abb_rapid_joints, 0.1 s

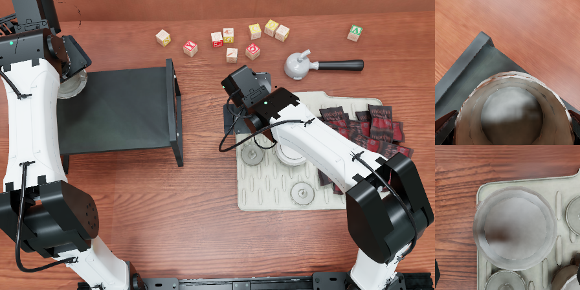R joints 35 110 83 -43 14 31, 386 -39 109, 41 -2 -91, 0 -100 2, 100. L joints 11 110 111 -62 -16 -24, 450 381 252, 41 35 -84, 63 -78 -1, 76. Camera 25 36 895, 35 2 -94, -3 -100 -3
T_ROB_R: MoveAbsJ [35.2,110.1,83.3,-43.4,13.7,31.4], vmax, fine, tool0;
T_ROB_R: g_MoveTo 100.3;
T_ROB_L: MoveAbsJ [10.7,109.5,111.2,-62.4,-16.0,-24.1], vmax, fine, tool0;
T_ROB_L: g_MoveTo 75.6;

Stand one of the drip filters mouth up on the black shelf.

T_ROB_R: MoveAbsJ [35.2,110.4,83.4,-43.4,13.6,31.6], vmax, fine, tool0;
T_ROB_R: g_MoveTo 100.4;
T_ROB_L: MoveAbsJ [10.9,109.7,111.5,-62.4,-15.8,-24.0], vmax, fine, tool0;
T_ROB_L: g_MoveTo 34.3;
